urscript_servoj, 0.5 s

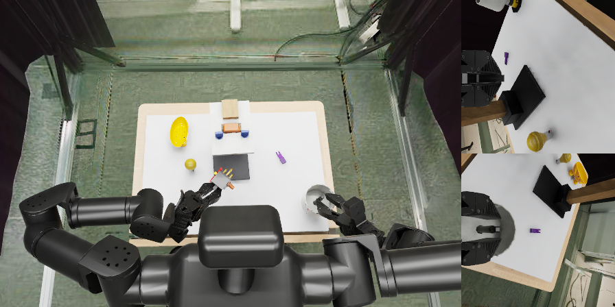R joints 1 -110 79 -135 -52 -30 -22, 243 -314 165, 62 35 -70, 49 -87 0, 32. L joints -56 63 -93 -147 -94 -27 -57, 288 54 178, 53 -46 -71, 65 76 0, 12. Camera 3 16 1334, 34 -1 -94, -2 -100 1
servoj([0.0140, -1.9194, 1.3848, -2.3515, -0.9159, -0.5252, -0.3770]) # right
rq_move(180) # right
servoj([-0.9829, 1.0991, -1.6229, -2.5712, -1.6348, -0.4664, -0.9871]) # left
rq_move(226) # left

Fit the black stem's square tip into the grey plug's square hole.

servoj([0.0107, -1.8870, 1.3713, -2.3350, -0.9228, -0.5082, -0.3819]) # right
rq_move(179) # right
rq_move(255) # left
